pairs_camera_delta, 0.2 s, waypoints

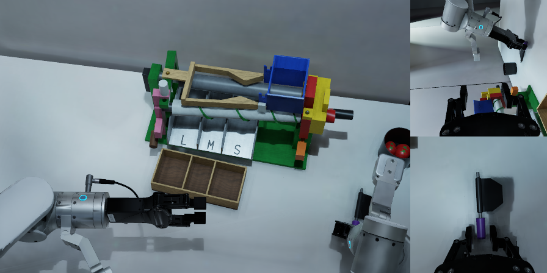R 268 169 1073, 13 4 99, 96 26 -13, 26. L -15 115 929, 100 1 -1, 0 49 87, 51. Camera 1043, 0 -49 -87

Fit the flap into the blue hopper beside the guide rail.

R: position x=+1 y=+1 z=+7 rotation rx=-0.2 ry=+0.0 rz=-0.2 grip=-1 | L: position x=+0 y=+0 z=+0 rotation rx=+0.0 ry=-0.1 rz=+0.0 grip=+1
